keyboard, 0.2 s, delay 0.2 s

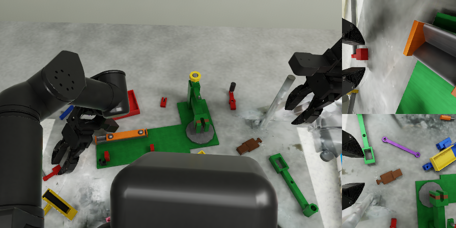R 347 622 448, -25 97 -3, -12 0 99, 44. L -359 811 378, -54 71 -46, 63 -2 -77, 40. Camera 833, 0 81 59, 100 0 0

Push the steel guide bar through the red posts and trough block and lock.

L> d1 x30
